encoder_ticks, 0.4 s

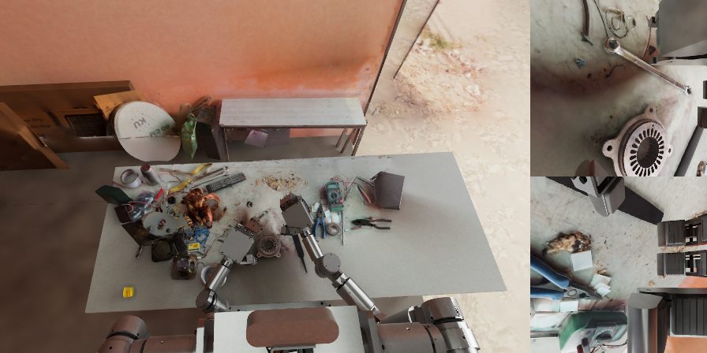R joints -102 112 -132 89 73 18 51, 501 -99 60, 32 -20 -93, -94 8 -34, 44, tips -59 -64 138, -68 -114 135, -45 -132 134, -6 -90 64. L joints -54 -118 -92 100 -97 -48 -48, 371 89 71, 0 -26 -96, 99 -12 3, 113, tips -61 54 145, -87 180 129, -67 208 124, -11 105 32. Camera 32 41 1298, 47 -1 -88, -5 -100 -1
884,3321,546,3058,2873,2255,2628,44,-59,-64,138,-68,-114,135,-45,-132,134,-6,-90,64,1435,711,1000,3190,940,1501,1506,113,-61,54,145,-87,180,129,-67,208,124,-11,105,32

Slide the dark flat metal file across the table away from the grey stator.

887,3336,568,3052,2919,2224,2575,45,-59,-64,138,-68,-114,135,-45,-132,134,-6,-90,64,1437,718,1020,3182,920,1538,1508,114,-60,55,145,-88,180,129,-67,208,124,-11,105,32
